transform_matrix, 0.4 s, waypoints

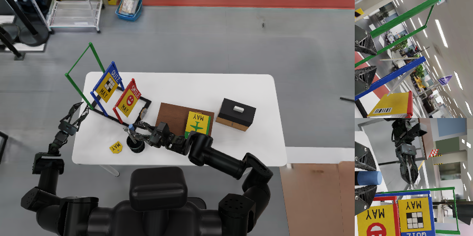R 408 153 248, 38 90 -23, 91 -41 -10, 24. L 538 414 213, 88 -46 9, -36 -80 -49, 20. Camera 35 -48 1315, 37 -1 -93, 2 -100 2
right matrix: 0.183 0.906 0.383 0.408 0.169 -0.412 0.895 0.153 0.969 -0.099 -0.228 0.248; gripper: 0.024
left matrix: -0.295 -0.360 0.885 0.538 -0.396 -0.797 -0.457 0.414 0.870 -0.485 0.092 0.213; gripper: 0.020

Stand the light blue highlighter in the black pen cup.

right matrix: 0.183 0.907 0.380 0.409 0.171 -0.410 0.896 0.152 0.968 -0.098 -0.230 0.147; gripper: 0.014
left matrix: -0.297 -0.354 0.887 0.538 -0.397 -0.799 -0.452 0.417 0.868 -0.486 0.097 0.216; gripper: 0.021
